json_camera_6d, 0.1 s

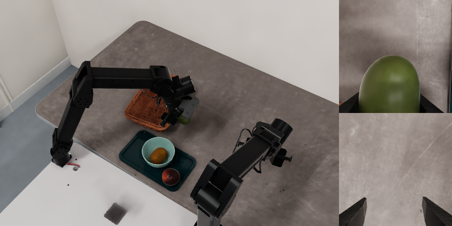R 319 143 1198, 17 23 96, 92 30 -23, 52. L 41 11 1315, 27 45 85, -57 79 -24, 49. Camera 1154, 0 -63 -78
{"right": {"position": [0.319, 0.143, 1.198], "rotation": [0.342, -0.926, 0.159, 0.925, 0.302, -0.232], "gripper": 0.052}, "left": {"position": [0.041, 0.011, 1.315], "rotation": [0.774, 0.423, -0.472, -0.573, 0.785, -0.236], "gripper": 0.049}}

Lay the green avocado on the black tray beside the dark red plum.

{"right": {"position": [0.318, 0.143, 1.198], "rotation": [0.342, -0.926, 0.159, 0.925, 0.302, -0.232], "gripper": 0.053}, "left": {"position": [0.045, 0.042, 1.295], "rotation": [0.765, 0.442, -0.469, -0.595, 0.763, -0.252], "gripper": 0.008}}
